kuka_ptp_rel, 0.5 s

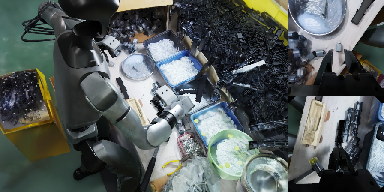R joints -41 -37 37 13 -12 7 73, 237 -89 48, -12 47 -87, 98 21 -2, 0. L joints 20 75 -5 -9 -18 13 -42, 138 262 40, 17 -34 -93, -88 -47 1, 27. Camera -65 -563 995, 23 51 -83, 91 -41 0

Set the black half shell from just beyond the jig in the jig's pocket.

R: PTP_REL {A1 9.25, A2 -1.67, A3 0.86, A4 -17.97, A5 -9.37, A6 13.02, A7 -10.71}
R: GRIP(28.0)
L: PTP_REL {A1 0.15, A2 -0.04, A3 0.11, A4 -0.09, A5 0.03, A6 0.00, A7 0.08}
L: GRIP(27.0)
